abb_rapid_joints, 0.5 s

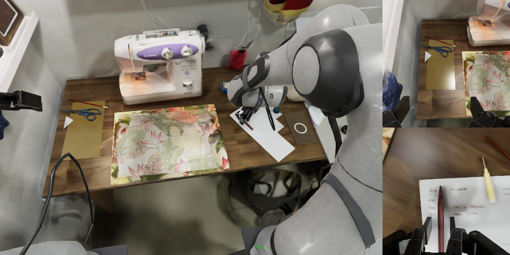R joints 6 23 -8 -133 8 155 -37, 512 -329 15, -1 0 -100, 46 -89 -1, 30. L joints 4 -63 6 -161 0 126 8, 352 354 392, 48 -2 -88, -2 -100 1, 88. Camera -18 6 817, 54 -9 -84, -13 -99 3
T_ROB_R: MoveAbsJ [6.3,22.7,-8.1,-133.4,8.1,154.7,-36.6], vmax, fine, tool0;
T_ROB_R: g_MoveTo 30.4;
T_ROB_L: MoveAbsJ [4.3,-62.9,5.9,-160.5,0.5,125.7,8.1], vmax, fine, tool0;
T_ROB_L: g_MoveTo 88.4;

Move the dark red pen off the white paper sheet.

T_ROB_R: MoveAbsJ [6.3,22.9,-8.1,-133.4,8.2,155.3,-36.7], vmax, fine, tool0;
